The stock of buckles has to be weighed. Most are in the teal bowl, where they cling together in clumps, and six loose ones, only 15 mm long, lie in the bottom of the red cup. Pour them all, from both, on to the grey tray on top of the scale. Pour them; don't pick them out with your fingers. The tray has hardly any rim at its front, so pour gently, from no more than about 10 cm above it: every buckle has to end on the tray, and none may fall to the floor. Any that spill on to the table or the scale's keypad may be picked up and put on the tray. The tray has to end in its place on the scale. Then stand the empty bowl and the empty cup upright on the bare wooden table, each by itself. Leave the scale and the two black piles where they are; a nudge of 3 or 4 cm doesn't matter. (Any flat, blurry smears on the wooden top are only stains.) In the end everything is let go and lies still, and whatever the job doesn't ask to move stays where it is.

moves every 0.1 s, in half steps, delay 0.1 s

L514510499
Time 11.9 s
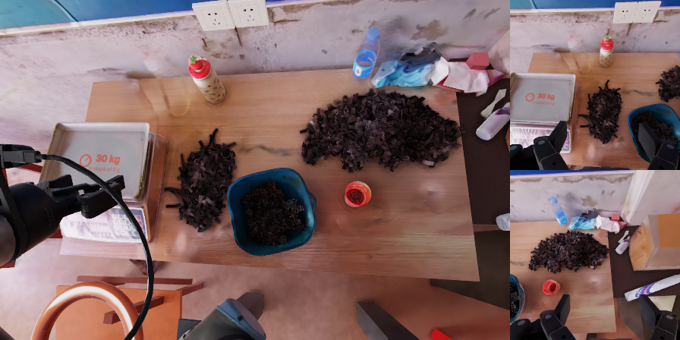C573 R584607269504588548600500492088 L417605276501586551600501496088

L528520499502498500500
L566546497506498500500
L590566494510496500500
L614584493512496499500
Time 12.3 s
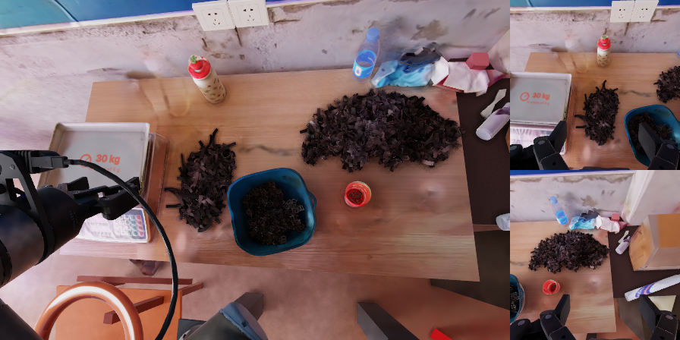C573 R584607269504588548600500492088 L424610275500585553600501497088

L618586492512494499500
L622588492510496502500
L622586492510496502500
L622588492510496500500
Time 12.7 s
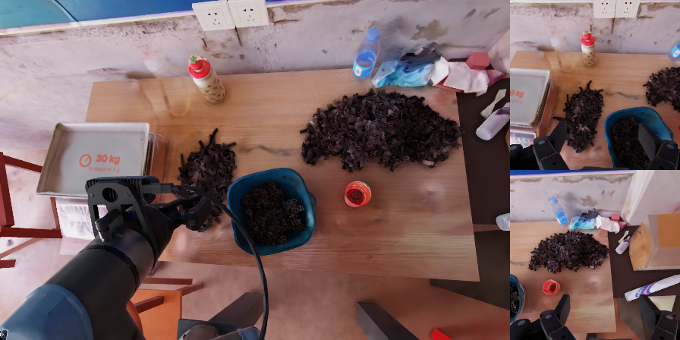C573 R584607269504588548600500492088 L448627274498580559600502500088

L622590492512494499500
L622590492512494499500
L622590492512494499500
L622590492510496500500
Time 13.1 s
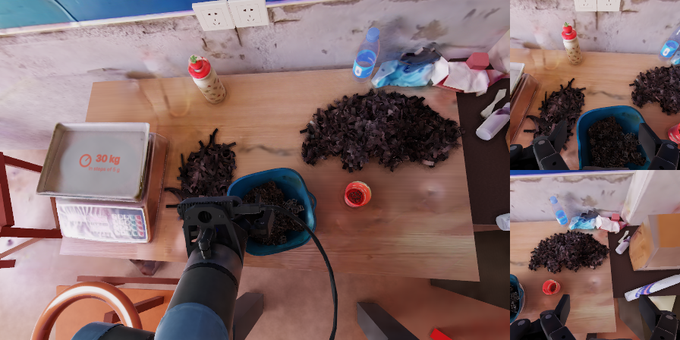C573 R584607269504588548600500492088 L468641273496576565600502504088

L622590492510496500500
L622590490510494502500
L622590490510494500500
L622590490510494500500
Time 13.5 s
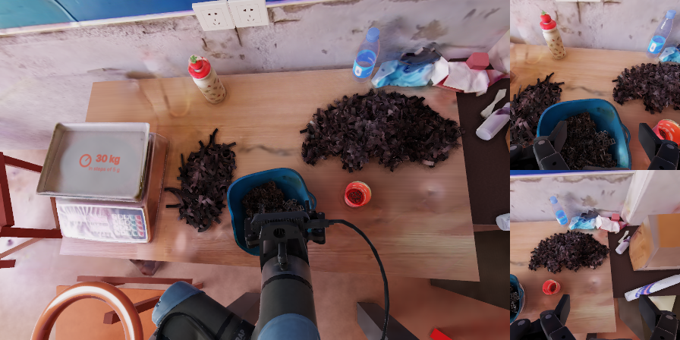C573 R584607269504588548600500492088 L490658271494572570600501507088

L622588494512496499500
L622588494512496501500
L622588492512496501500
L618584492510494500500
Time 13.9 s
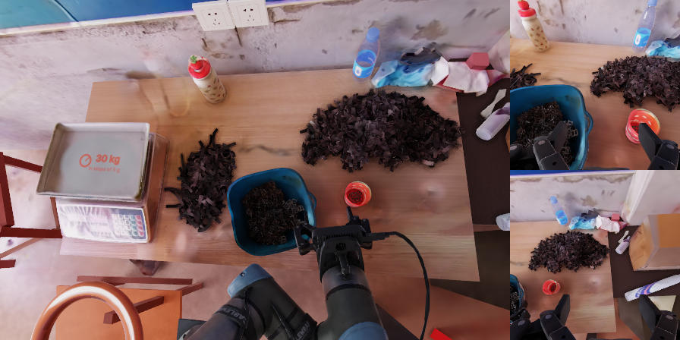C573 R584607269504588548600500492087 L512674270492566574599501510088

L612582493510494500500
L584560496508496500500
L558542495
L524518499
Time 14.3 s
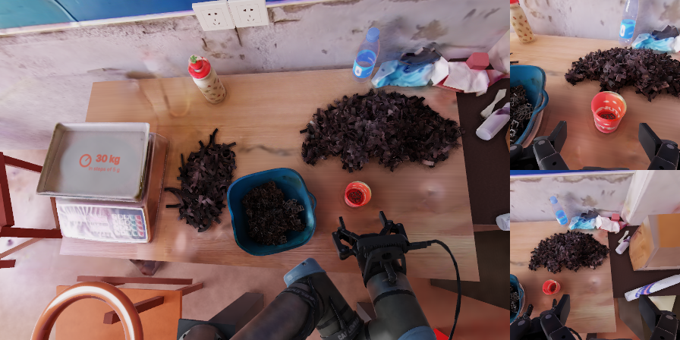C573 R584607269504588548600500492087 L530687269489562578599500513088

L510508500
hold
hold
L499510512
L497520522
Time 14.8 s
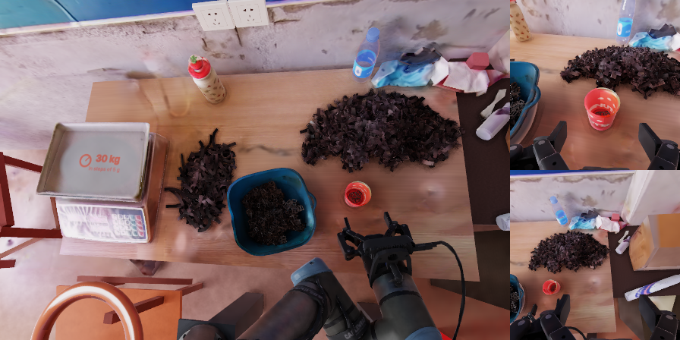C573 R584607269504588548600500492087 L532689269489562578599500513088

L496540546
L495550558
L493554564
L493548558
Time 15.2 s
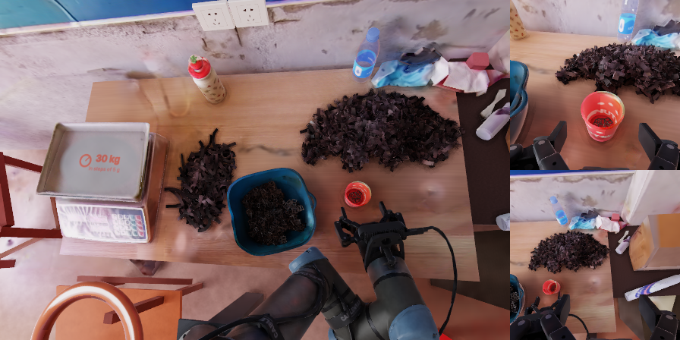C573 R584607269504588548600500492087 L531696277489562578599500513088

L494536544
L496526532
L499514516500500500460
L500506508500500500460
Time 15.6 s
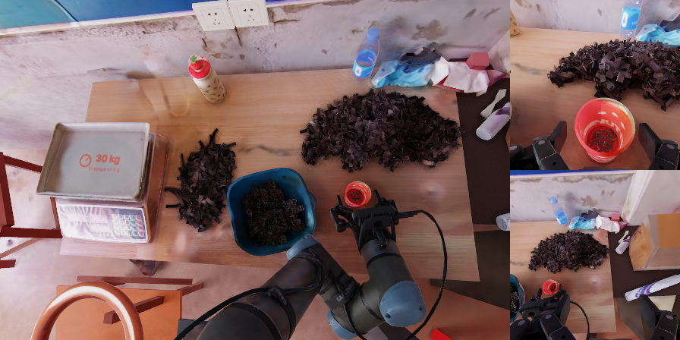C573 R584607269504588548600500492087 L530702285489562578599500513088

L502502502500500500460
L500500502500500500460
L500502502500500500460
L500502500500500500460
